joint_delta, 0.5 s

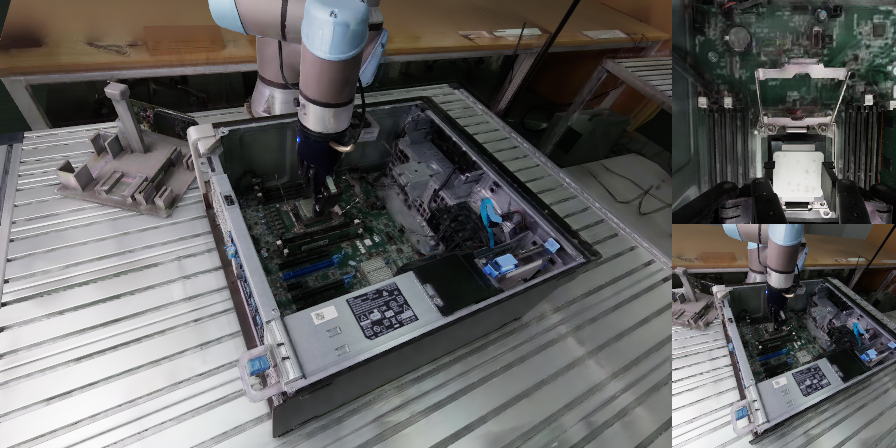R joints 57 -97 145 -138 -90 58, 336 -59 51, 0 0 -100, 100 0 0, 40. Camera 718 -260 499, -55 37 -75, 42 90 14

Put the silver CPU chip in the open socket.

R500512505483500498460
